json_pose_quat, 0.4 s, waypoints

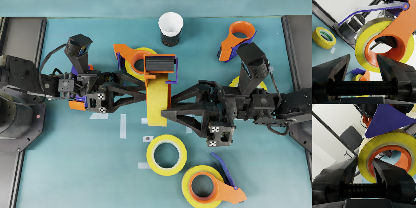R -34 -14 289, 1 100 0, 76 0 -64, 26. L 26 47 223, -4 -100 2, -66 4 75, 50. Camera -135 -4 679, 28 4 -96, 1 -100 -4
{"right": {"position": [-0.034, -0.014, 0.289], "rotation": [0.642, -0.641, -0.295, -0.300], "gripper": 0.026}, "left": {"position": [0.026, 0.047, 0.223], "rotation": [0.673, 0.651, -0.260, 0.236], "gripper": 0.050}}

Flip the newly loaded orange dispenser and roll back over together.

{"right": {"gripper": 0.000}, "left": {"position": [0.027, 0.014, 0.226], "rotation": [0.673, 0.648, -0.264, 0.241]}}
